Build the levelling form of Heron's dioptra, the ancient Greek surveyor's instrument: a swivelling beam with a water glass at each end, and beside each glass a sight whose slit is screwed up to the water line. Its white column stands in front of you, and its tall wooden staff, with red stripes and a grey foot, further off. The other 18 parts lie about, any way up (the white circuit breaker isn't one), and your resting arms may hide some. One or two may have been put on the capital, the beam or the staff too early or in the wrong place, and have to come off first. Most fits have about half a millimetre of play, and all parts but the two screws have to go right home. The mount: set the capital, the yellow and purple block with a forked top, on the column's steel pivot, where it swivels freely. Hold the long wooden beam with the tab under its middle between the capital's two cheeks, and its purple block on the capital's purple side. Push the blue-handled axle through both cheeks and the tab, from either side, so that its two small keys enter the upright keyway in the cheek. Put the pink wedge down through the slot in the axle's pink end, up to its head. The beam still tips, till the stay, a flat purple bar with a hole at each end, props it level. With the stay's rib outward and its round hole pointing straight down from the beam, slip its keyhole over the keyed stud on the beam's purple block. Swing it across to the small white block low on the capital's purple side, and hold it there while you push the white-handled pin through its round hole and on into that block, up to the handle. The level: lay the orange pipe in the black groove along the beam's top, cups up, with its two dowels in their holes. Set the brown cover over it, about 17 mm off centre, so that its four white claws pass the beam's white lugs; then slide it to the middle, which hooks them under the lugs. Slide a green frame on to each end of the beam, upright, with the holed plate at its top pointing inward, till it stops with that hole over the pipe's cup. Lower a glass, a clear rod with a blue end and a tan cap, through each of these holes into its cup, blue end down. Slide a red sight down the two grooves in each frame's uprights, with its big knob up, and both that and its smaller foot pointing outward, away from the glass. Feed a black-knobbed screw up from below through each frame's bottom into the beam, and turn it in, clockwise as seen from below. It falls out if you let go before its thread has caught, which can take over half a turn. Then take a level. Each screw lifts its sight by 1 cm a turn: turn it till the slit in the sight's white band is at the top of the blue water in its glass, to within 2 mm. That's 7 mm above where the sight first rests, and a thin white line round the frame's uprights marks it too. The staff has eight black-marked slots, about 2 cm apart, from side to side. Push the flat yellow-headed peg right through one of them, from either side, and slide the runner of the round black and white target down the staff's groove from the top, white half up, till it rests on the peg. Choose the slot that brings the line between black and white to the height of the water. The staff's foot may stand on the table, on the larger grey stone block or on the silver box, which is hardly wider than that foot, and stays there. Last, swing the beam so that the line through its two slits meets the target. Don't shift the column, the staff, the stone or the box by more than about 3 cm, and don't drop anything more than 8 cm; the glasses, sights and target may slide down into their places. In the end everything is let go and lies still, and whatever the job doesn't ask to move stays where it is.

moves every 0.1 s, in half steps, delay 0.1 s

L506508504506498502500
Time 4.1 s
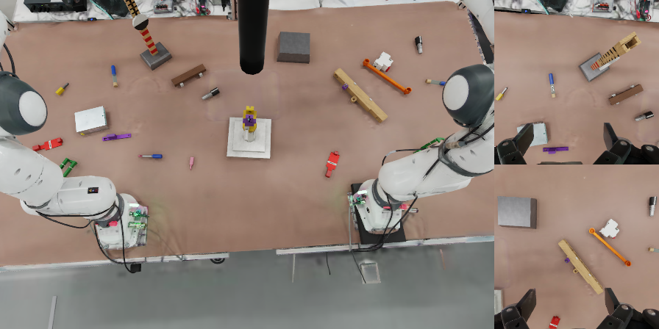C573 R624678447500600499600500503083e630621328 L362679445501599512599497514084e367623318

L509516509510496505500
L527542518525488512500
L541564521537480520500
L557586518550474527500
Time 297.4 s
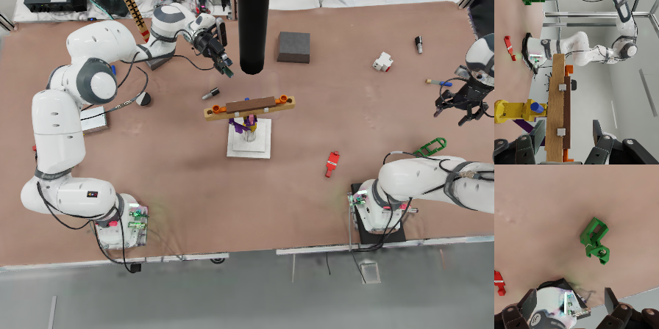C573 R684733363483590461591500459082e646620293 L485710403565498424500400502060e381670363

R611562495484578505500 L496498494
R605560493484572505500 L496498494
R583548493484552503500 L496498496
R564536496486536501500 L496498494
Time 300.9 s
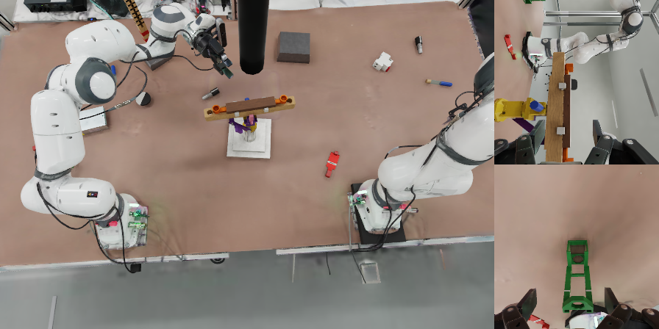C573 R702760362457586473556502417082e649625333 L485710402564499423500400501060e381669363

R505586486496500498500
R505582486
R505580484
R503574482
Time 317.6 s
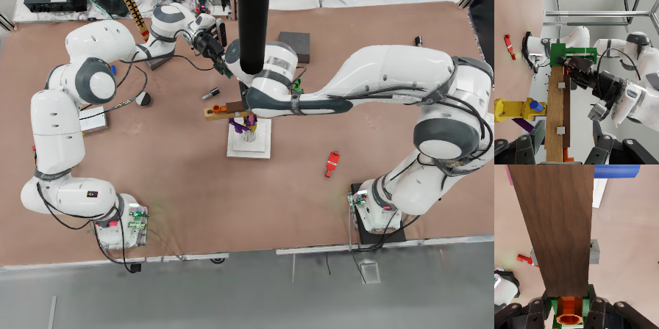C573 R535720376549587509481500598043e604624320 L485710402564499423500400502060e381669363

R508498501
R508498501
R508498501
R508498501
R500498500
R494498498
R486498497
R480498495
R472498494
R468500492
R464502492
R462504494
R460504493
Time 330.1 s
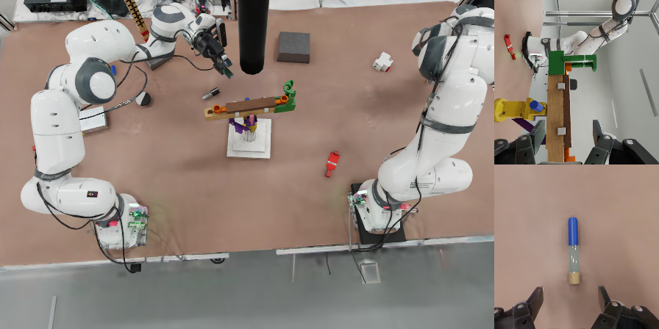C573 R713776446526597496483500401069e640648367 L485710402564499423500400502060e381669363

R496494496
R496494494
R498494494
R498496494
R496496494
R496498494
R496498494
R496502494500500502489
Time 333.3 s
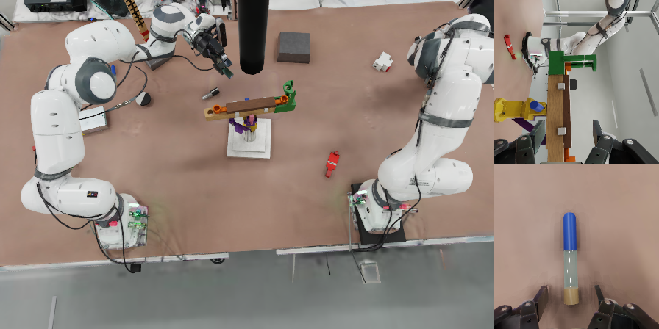C573 R716789445526596496483500401058e643656372 L485710402564499423500400502060e381669363

R496494496
R496496496
R496496496
R496496496
R496496496
R496496496
R496496496
R496496496498500502460
R496496496498500502460
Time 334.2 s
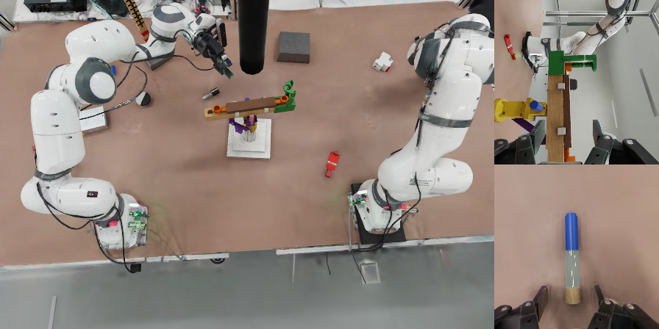C573 R716789446526596496483500401057e643656372 L485710402564499423500400502060e381669363

R496496496498500502460
R496496496498500500460
R496496496500500500473
R496498496500500500482
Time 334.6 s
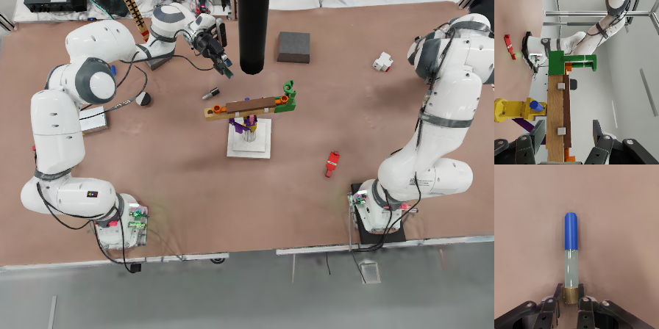C573 R716789445526597496483500401018e643655372 L485710402564499423500400502060e381669363

R496498496500500500482
R498498496500500500482
R498498498
hold
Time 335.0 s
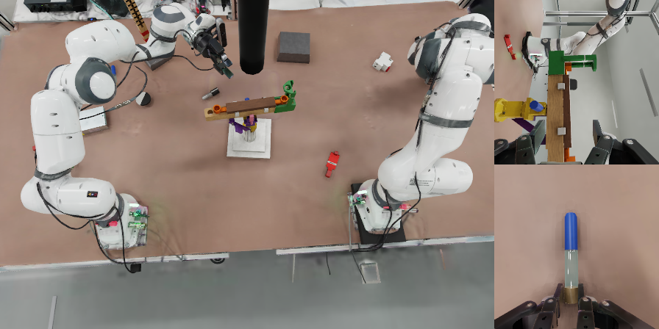C573 R716789445526597496483500401018e643655372 L485710402564499423500400502060e381669363

hold
hold
hold
hold
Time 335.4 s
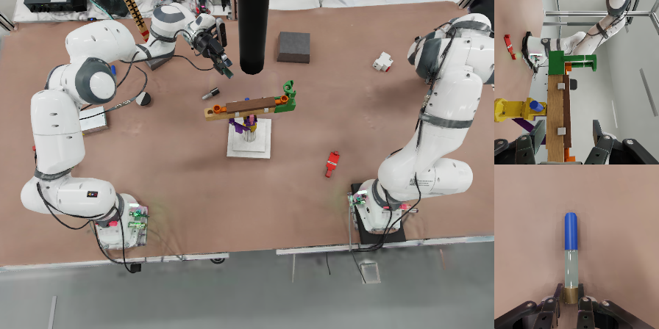C573 R716788445525597496483500401018e643655372 L485710402564499423500400502060e381669363

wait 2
R502494500
R502486500
R496466498
R490448493498500502490
R469428484497500508490
R452414475495500512490
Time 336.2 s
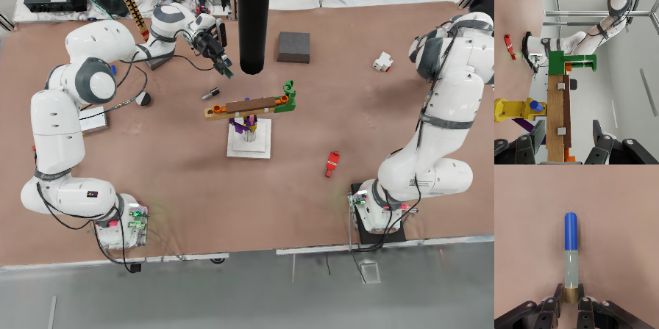C573 R715784445524597496483500401018e642652370 L485710402564499423500400502060e381669363

R422406463495500518490
R399404453495500522490
R379406446496498526490
R367408441496498530490
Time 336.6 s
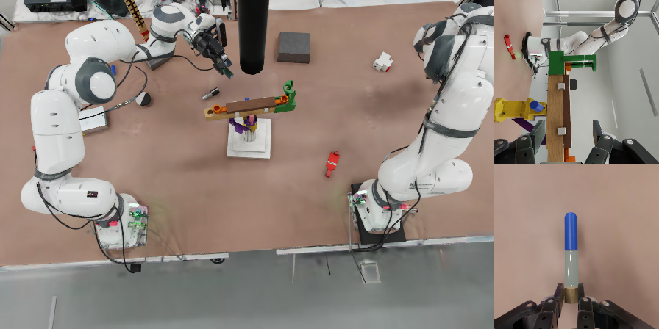C573 R703771442516599493483496402018e640642361 L485710402564499423500400502060e381669363

R361410441496496532490
R361410441496496534490
R363410445496496536490
R367408447498496536490
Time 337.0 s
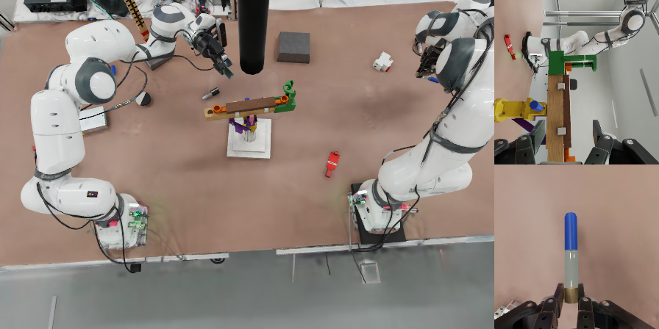C573 R682758433499599489487489401018e638630347 L485710402564499423500400502060e381669363

R369408449498494534490
R371408452496492534490
R369410451496490534490
R369410453496490534490
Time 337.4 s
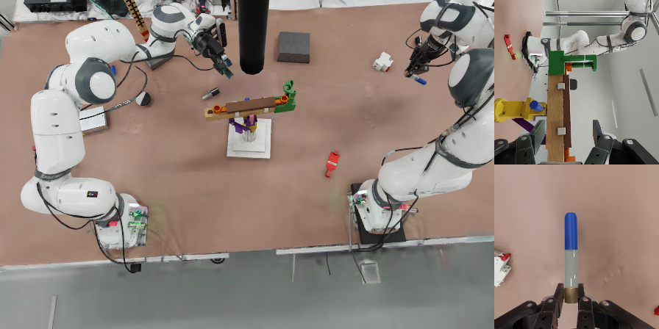C573 R661744424481597485493484402018e637624334 L485710402564499423500400502060e381669363

R373410456496490534490
R373410456496490534490
R375410456496488536490
R374410458494486536490
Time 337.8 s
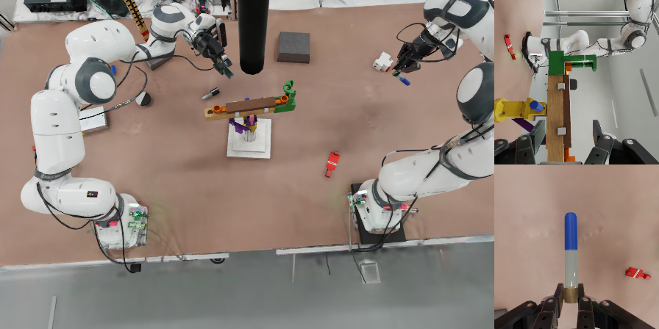C573 R640731416464591480504480402018e636620324 L485710402564499423500400502060e381669363

R376410458494484534490
R376410460494484534490
R376410462494484534490
R376410462494482534490
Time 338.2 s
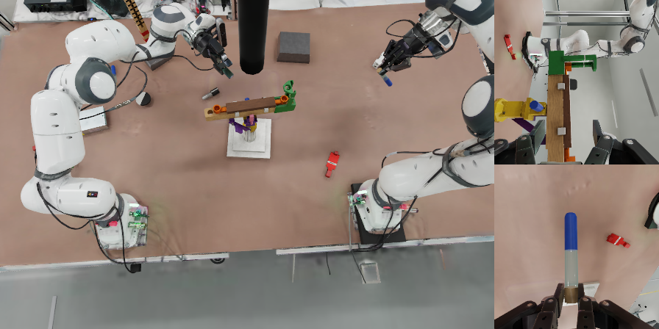C573 R619717408449581471518478404018e636619317 L485710402564499423500400502060e381669363

R378410462494480532490
R378408464494480532490
R378408468494478532490
R378406470494478532490
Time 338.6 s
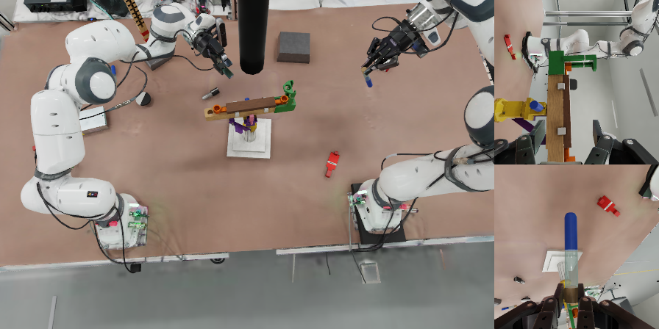C573 R598704399438568461534479408018e636618313 L485710402564499423500400502060e381669363

R380408470492476532490
R380408472492474532490
R378410472492474532490
R377412474492472530490
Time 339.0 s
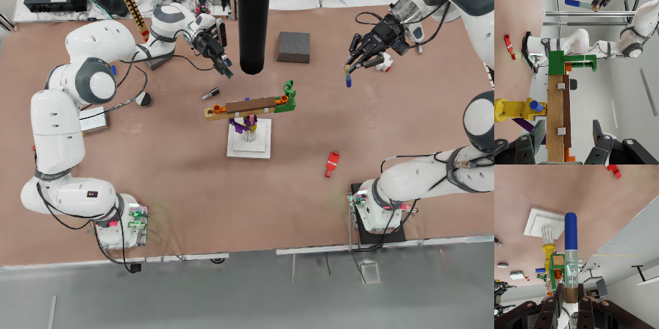C573 R578690390433554449551484415018e635618312 L485710402564499423500400502060e381669363

R375416476492470530490
R375418480492468530490
R373422484490468529490
R371424488490466529490
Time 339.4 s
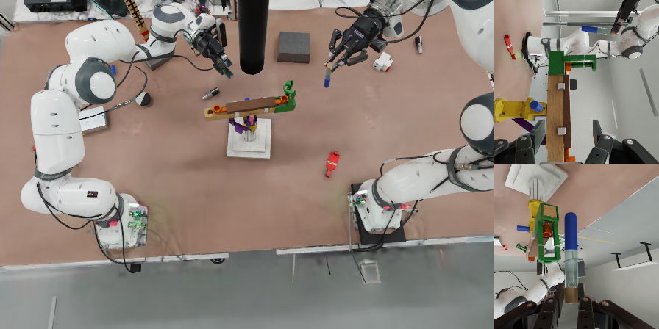C573 R558674380433540437566493425018e632618314 L485710402564499423500400502060e381669363

R378438494490468525490
R384448497490468523490
R407474508493474518490
R429494515493480514490
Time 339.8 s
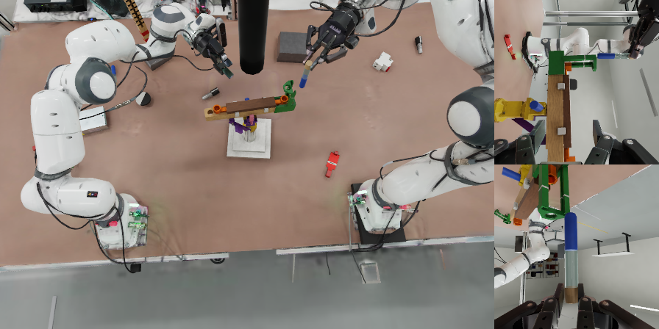C573 R540663373440527425578502438018e627619320 L485710402564499423500400502060e381669363

R454510525493488508490
R474514528496494504490
R486512531
R490506529
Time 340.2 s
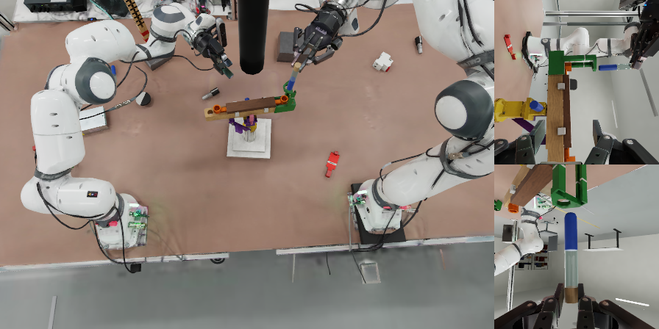C573 R534664372444523420582506444018e623621325 L485710402564499423500400502060e381669363

R490502529
R490502529
R490504527
R492504526
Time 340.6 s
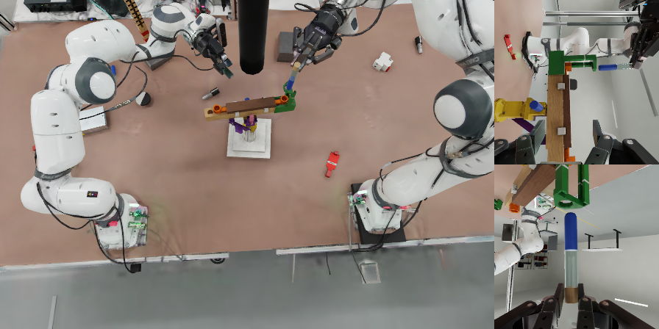C573 R533664372444523420583507444018e623621326 L485710402564499423500400502060e381669363

R495504522496500496490
R497502514496502496490
R501498508
R502494500
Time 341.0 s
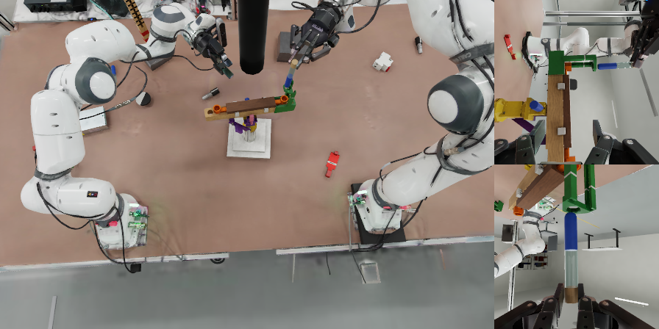C573 R532665375444522420583505444018e621622329 L485710402564499423500400502060e381669363

R504494496
R502496494
R502498494
R500498494
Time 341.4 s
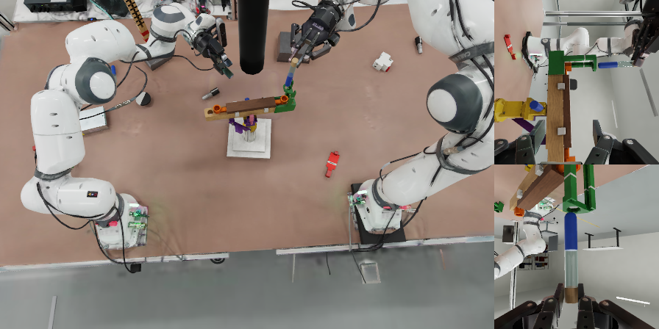C573 R532664376444522420582504443018e621622329 L485710402564499423500400502060e381669363

R500498494
R500498494
R500498494
R500498494
R502500494
R502502496
R502504498
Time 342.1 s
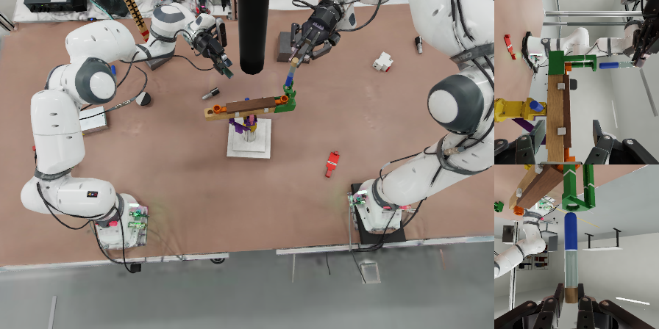C573 R532664375444523420582504444018e621622329 L485710402564499423500400502060e381669363

R500504498
R500504500
R498504502
R498502502
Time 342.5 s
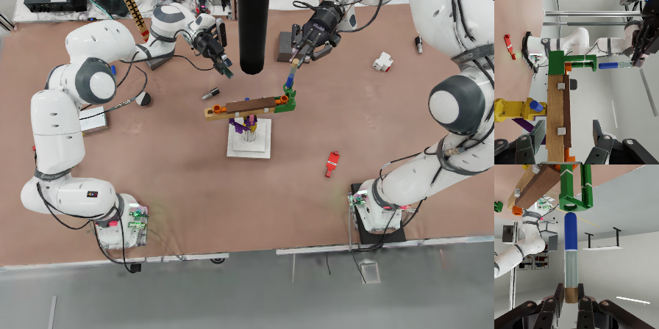C573 R533664375444522420582504443018e621622328 L485710402564499423500400502060e381669363

R498502502
hold
hold
hold
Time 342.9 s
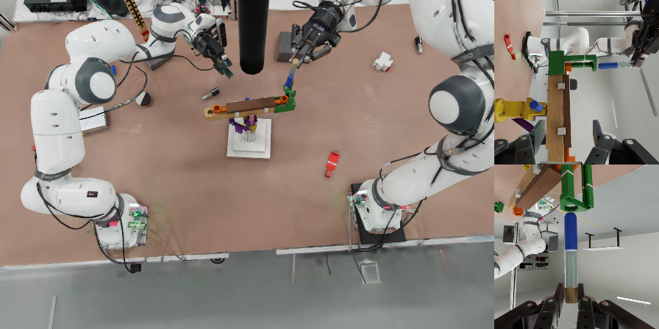C573 R532664375444522420582504443018e621622328 L485710402564499423500400502060e381669363

hold
R500504500
R502506498
R502506498
R504508496502498500490
R504506498
R504504498
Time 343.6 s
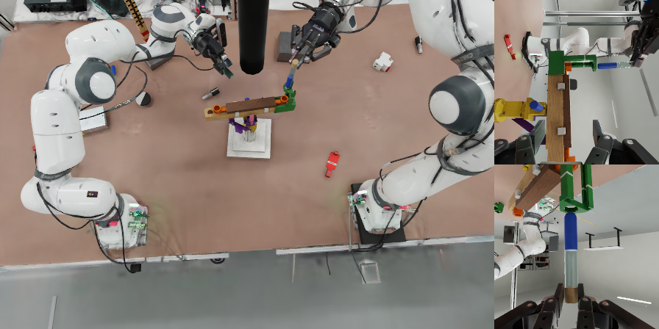C573 R532665375444522420582504443018e621622328 L485710402564499423500400502060e381669363

R504504498
R504504498
R504504498
R504506498
R504506498
R504504500
R504504500
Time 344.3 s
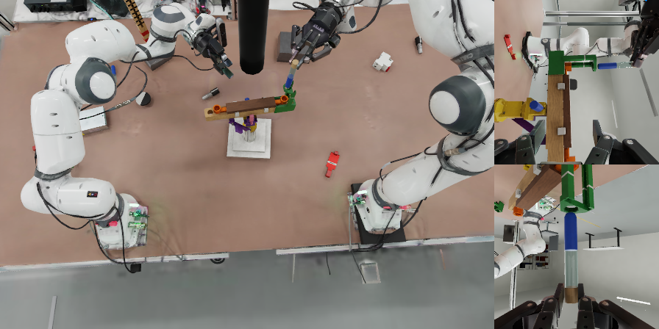C573 R532665375444522420582505443018e621622328 L485710402564499423500400502060e381669363

R504504500
R502504500
hold
hold
